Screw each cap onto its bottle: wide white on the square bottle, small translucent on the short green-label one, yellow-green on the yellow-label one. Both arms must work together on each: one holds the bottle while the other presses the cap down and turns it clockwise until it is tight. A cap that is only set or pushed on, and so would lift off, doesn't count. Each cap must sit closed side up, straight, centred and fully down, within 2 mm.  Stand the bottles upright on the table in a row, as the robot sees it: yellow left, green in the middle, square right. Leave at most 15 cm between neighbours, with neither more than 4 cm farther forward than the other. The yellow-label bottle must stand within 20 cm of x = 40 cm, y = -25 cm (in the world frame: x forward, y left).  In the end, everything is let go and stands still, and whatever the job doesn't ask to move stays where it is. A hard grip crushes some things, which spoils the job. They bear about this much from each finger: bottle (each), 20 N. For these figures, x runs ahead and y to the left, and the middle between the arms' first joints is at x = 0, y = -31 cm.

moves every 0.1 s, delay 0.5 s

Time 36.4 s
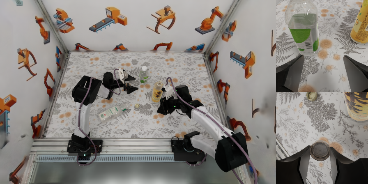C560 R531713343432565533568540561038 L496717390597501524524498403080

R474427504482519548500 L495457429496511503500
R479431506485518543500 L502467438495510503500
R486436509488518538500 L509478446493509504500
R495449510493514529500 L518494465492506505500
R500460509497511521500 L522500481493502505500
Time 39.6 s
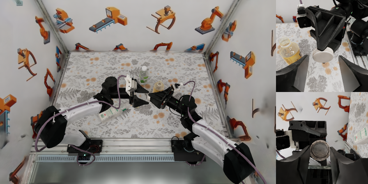C560 R514676346419500559500600500038 L512675341600500499499500400059

L502498500501501499490
L501498500501501499490
L500497500501500499490
L500497500501500499490
L500497500501500499490
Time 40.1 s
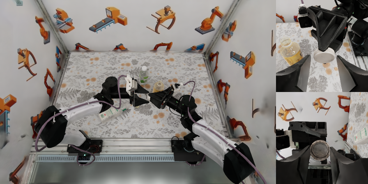C560 R514676346419500559500600500038 L513675342600500500500500400053

L500497500501500499491
L500497500501500499495
L500497500501500499495
L500497500501500499495
L500497500501500499505
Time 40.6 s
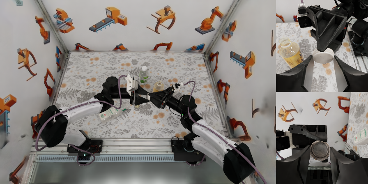C560 R514676346420500560500600500038 L513675342600500500500500400039

R499500499500499500526 L500497500
R499500499500499500526 L500498500
R499500500500500500516
L499502499
L499503499
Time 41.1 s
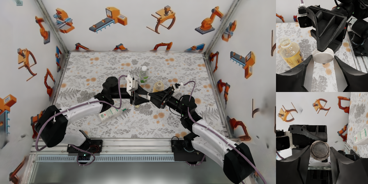C560 R514676346420500560500600500038 L513675342600500500500500400039

L499503499
R505500501 L494503499
R510500501 L490503500498499500500
R514499501502498497500 L477502504493495497500
R515500500505495494500 L466500506488491493500
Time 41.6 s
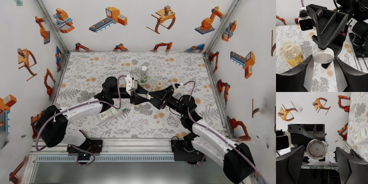C560 R514676346419500559500600500063 L513674342600498500500502400039

R502500500510489486500 L453498509480486486500
R489500498516483479500 L448492510474483480500
R471501499522477472500 L447487512469479474500
R462509501525475467500 L446481514467477471500
R455515499527474464523 L446478517466475469500
R456518498528474462523 L445479519465473468500
R459520499529474462512 L444483521463473468500
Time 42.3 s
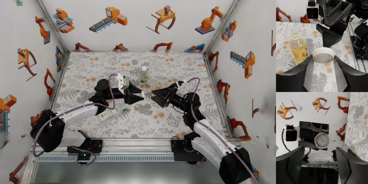C560 R518672347417500556505600507063 L503674345599492511511490401039

R463526501529475462500 L443489523461472468500
R466540500529473465500 L442498527459472469500
R469550497529470468500 L443510529455473470500
R471559494528466473500 L442519531452473470500
R471561491528462477500 L442523531451473470500
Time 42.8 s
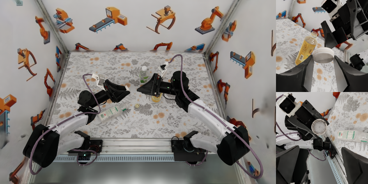C560 R499666349406518530531584544085 L483667351584473547529449419039

R471560489528459481500 L441517529453473470500
R470557486528456483500 L440512526455472469500
R470554484527455485500 L440514523456472469500
R470554483526454485500 L441518521456472469500
R474556484524456485500 L444520518457473470500
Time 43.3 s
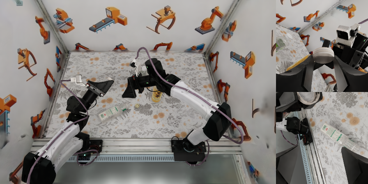C560 R480673349410543506529549582086 L462659358551473581524413456039

R479560485522458484500 L447522517458474471500
R491561488517467485500 L458527512463479475500
R499560491513474486500 L466528505469483479500
R508551494507484489500 L480527498478489485500
R509540498504490492500 L488521495485493490500
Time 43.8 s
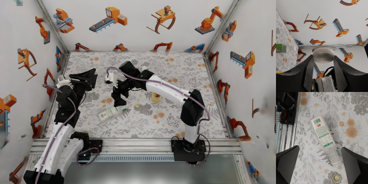C560 R465688345421559483491516598086 L442653367518498598499400498039

R510529498501494493500 L494515494491496494500
R510526496499496493500 L495510496494497496500
R510526496498497493500 L495507497495497497500
R510526495498498493500 L496505498496497498500
R510526495497498493500 L497504499497498498500
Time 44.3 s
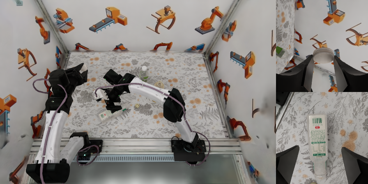C560 R455704342438573471454497589086 L427655374498534594468411532039

R510526495497498493500 L497504499
R508522496498498494500 L498503500
R507517497498499495500
R506510497498499496500
R504503498
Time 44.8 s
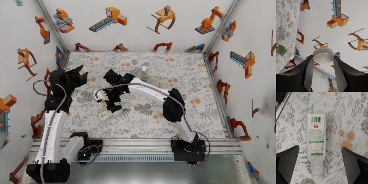C560 R455705342439573471452494587086 L426658373497540592464414536039

R502500499
hold
R499498501
R498497501
R498497501
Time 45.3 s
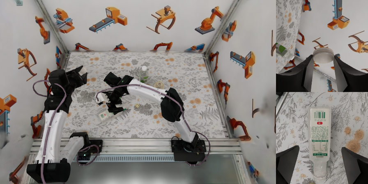C560 R457711341443576468450498587086 L425659373496541591463415537039

R498497501
R497496501
R498496501
R498497501
hold
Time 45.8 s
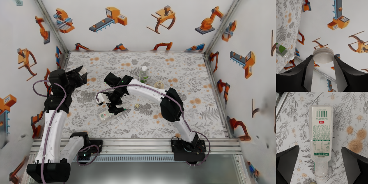C560 R458712341444577468450500586086 L425659373496541591463415537039

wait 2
R499503500 L500499500501500500507
R500507500
R500520499
R500532499500499500500
R500543498500498501500
R497545500501498502500
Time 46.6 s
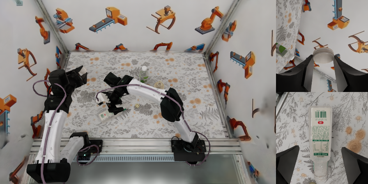C560 R457711341444576468450499586086 L425659373496541591463415537039

R495539501501498503500
R493531502502498504500
R494520502502498504495
R495513501501498504495
R497508501501498503494
